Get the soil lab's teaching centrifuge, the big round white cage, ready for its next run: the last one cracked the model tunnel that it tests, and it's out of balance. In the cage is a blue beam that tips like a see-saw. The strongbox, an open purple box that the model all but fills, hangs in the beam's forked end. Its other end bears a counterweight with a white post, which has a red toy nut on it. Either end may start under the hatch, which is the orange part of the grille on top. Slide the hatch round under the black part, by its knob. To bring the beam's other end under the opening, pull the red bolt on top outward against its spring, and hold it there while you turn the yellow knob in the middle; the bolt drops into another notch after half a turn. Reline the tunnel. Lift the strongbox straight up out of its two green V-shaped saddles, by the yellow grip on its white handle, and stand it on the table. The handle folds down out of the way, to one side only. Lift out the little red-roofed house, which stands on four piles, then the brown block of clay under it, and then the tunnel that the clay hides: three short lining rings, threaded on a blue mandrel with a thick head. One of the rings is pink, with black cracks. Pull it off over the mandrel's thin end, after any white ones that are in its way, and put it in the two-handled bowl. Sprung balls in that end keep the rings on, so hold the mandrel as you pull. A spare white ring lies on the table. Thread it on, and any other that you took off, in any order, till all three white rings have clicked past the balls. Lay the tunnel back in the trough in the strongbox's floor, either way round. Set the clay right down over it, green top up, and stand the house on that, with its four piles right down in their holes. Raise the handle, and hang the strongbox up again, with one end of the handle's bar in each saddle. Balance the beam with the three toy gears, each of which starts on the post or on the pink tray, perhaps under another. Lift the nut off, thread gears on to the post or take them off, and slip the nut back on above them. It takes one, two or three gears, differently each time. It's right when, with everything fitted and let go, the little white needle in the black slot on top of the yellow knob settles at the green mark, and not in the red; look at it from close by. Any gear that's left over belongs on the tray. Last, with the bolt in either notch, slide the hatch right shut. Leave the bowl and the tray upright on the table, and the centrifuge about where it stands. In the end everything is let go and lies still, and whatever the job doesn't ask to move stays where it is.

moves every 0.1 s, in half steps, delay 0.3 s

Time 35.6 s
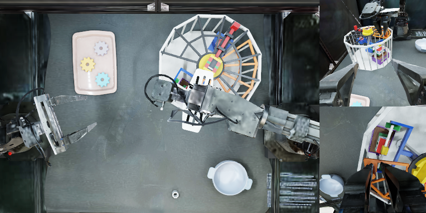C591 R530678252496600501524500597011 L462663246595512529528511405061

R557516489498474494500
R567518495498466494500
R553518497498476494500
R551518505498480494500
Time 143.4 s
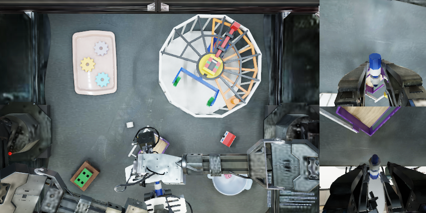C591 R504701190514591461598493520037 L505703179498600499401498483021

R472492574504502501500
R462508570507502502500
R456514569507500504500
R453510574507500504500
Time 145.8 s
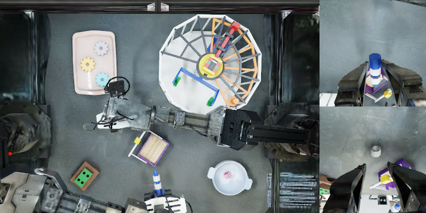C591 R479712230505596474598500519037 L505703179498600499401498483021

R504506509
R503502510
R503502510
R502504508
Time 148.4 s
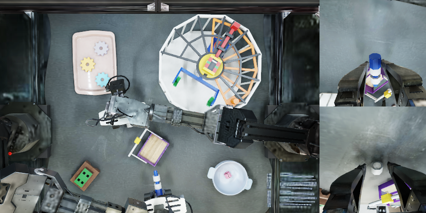C591 R479722232506597475598500521037 L505703179498600499401498483021

hold
R499496498
R499496498
R498496499
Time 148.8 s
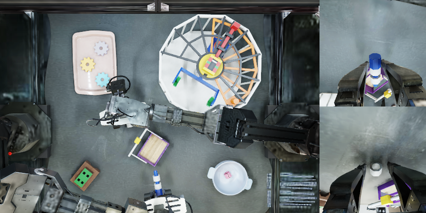C591 R480723232507597475598499521037 L505703179498600499401498483021

R498496499
R499496498
R499496498
R498496499
R498496499
R498496499
R498496499
R498496501
hold
R498496501
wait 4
R498498501499500498475
R498498501499500498475
R502506499499500498485
R506518500499500496491
R506518500499500496491
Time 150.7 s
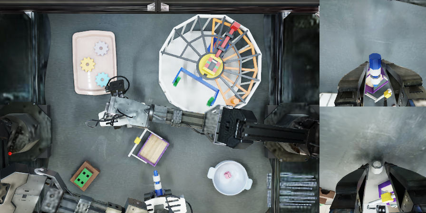C591 R479721232506597475598500522024 L505703179498600499401498483021

R506514500499500496491
R504510501
R504510501
R504510499
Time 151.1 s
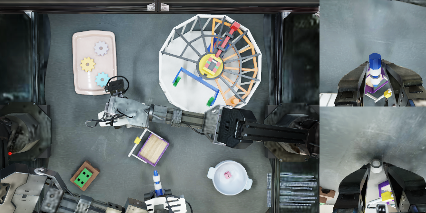C591 R479721232506597475598500522021 L505703179498600499401498483021

R504510499
R504480499500500500490
R505450497501502502490
R513408488
R515368478500502506490
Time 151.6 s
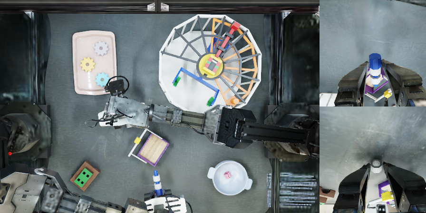C591 R479721232506597475598500522021 L505703179498600499401498483021

R520350464501502510490
R528354456501502510490
R537404443500500508490
R545450436500500506490
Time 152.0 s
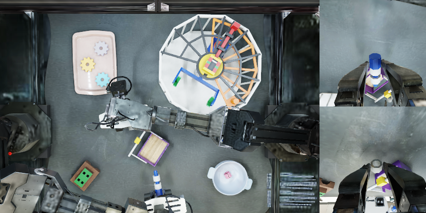C591 R482711230508597475598498520021 L505703179498600499401498483021

R549480434500502506490
R532482455500502508490
R530482457500500508490
R531486459500502506490
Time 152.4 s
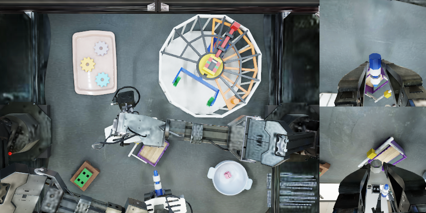C591 R490700220507597475598498519021 L505703179498600499401498483021

R530484457500502506490
R526482458500500506490
R521482468500500506490
R513482478500500506490
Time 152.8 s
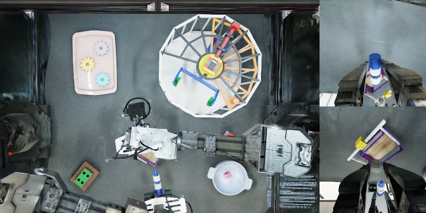C591 R496701213505597475598499518021 L505703179498600499401498483021

R507488486
R503490487
R503492487
R500492485501502504490
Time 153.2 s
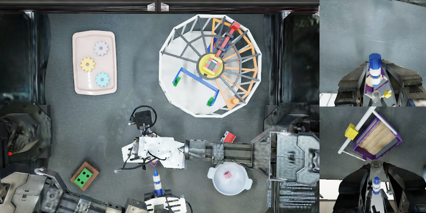C591 R500702208505597475598500518021 L505703179498600499401498483021

R501490487
R500492485
R499492490
R498486492
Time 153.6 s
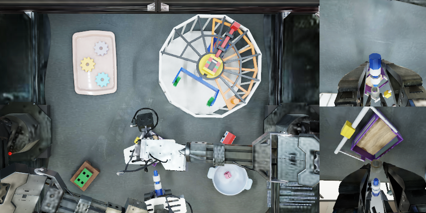C591 R501704206505597475598499518021 L505703179498600499401498483021

R499484498
R499484496
R497484497
R496482499
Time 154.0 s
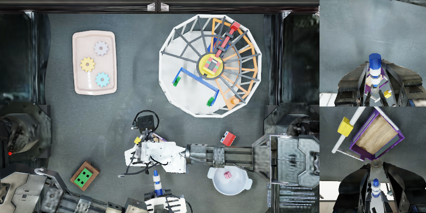C591 R501705204505597475598499517021 L505703179498600499401498483021

R498486499
R499490498
R499496498
hold
